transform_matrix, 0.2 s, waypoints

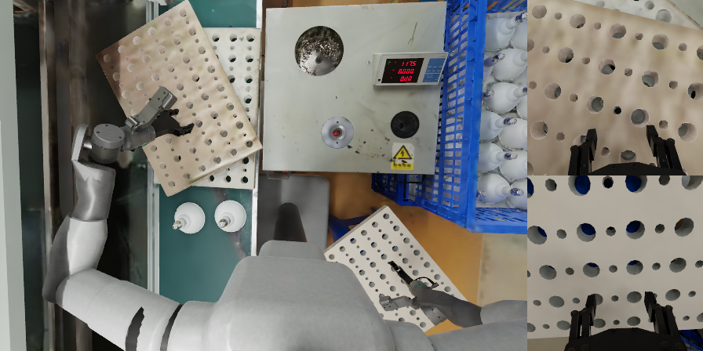R -130 -458 -149, 0 0 -100, 74 68 0, 59. L 418 364 119, 40 -29 -87, -64 -77 -4, 60. Camera 294 29 818, -6 10 -99, 5 -99 -10
right matrix: -0.678 0.735 0.005 -0.130 0.735 0.678 -0.002 -0.458 -0.004 0.002 -1.000 -0.149; gripper: 0.059
left matrix: 0.656 -0.639 0.402 0.418 -0.570 -0.769 -0.291 0.364 0.495 -0.038 -0.868 0.119; gripper: 0.060

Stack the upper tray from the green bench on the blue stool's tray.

right matrix: -0.681 0.732 0.006 -0.130 0.732 0.681 -0.002 -0.458 -0.006 0.003 -1.000 -0.149; gripper: 0.060
left matrix: 0.656 -0.720 0.228 0.454 -0.701 -0.693 -0.169 0.392 0.280 -0.049 -0.959 0.122
